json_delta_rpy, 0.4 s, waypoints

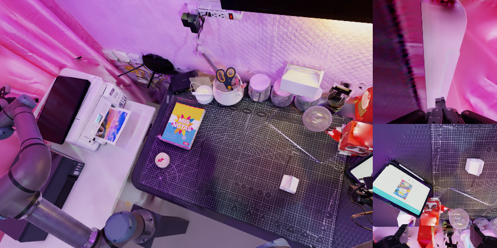R 374 -425 419, 47 -1 -88, 3 100 0, 88. L 401 1076 261, 57 9 -81, -4 100 8, 0. Camera 192 -152 1210, 27 35 -90, 33 -91 -25

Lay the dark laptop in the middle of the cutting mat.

{"left": {"position": {"x": 1.3, "y": 1.6, "z": -32.1}}}
